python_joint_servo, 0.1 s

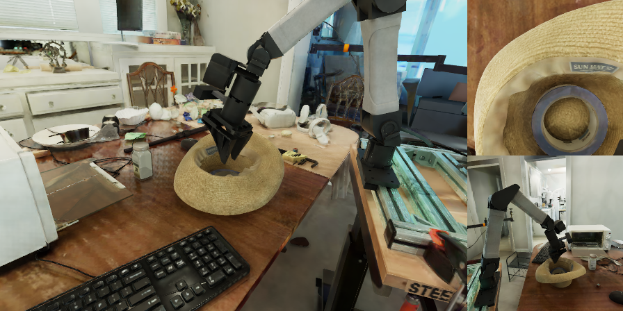R joints 18 106 64 -28 7 35, 349 117 120, 37 0 -93, -29 -95 -11, 40. Camera 169 671 389, 27 -87 -41, -95 -32 5
arm.servo_j([0.309, 1.855, 1.125, -0.484, 0.117, 0.607])
arm.gripper.move(0.040)

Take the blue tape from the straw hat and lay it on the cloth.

arm.servo_j([0.311, 1.934, 1.128, -0.418, 0.120, 0.606])
